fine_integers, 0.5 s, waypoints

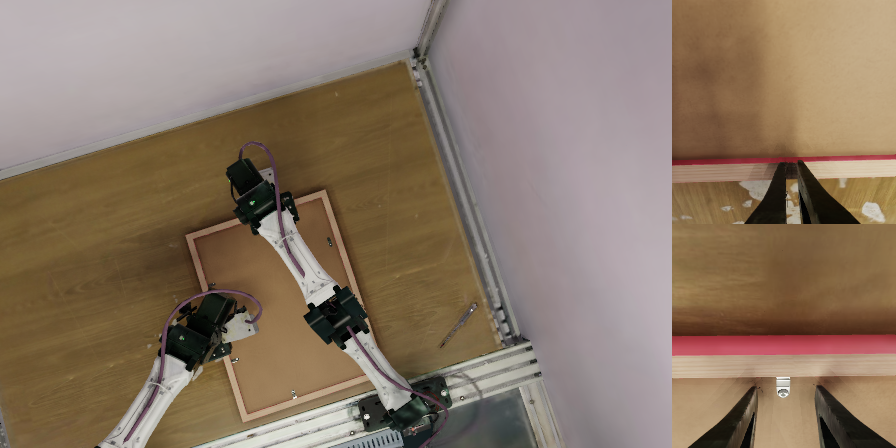R 477 -156 30, -3 -2 -100, 2 -100 2, 26. L 277 41 33, 0 1 -100, -100 -3 0, 0. Camera 331 -248 1233, 8 -2 -100, -29 -96 0
47678,-15636,2995,31235,316,-401,2608,27722,4142,3331,-22503,21781,177,0

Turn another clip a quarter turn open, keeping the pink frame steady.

47282,-15491,1090,31199,320,-958,0,27375,4557,1827,-22511,21794,922,0
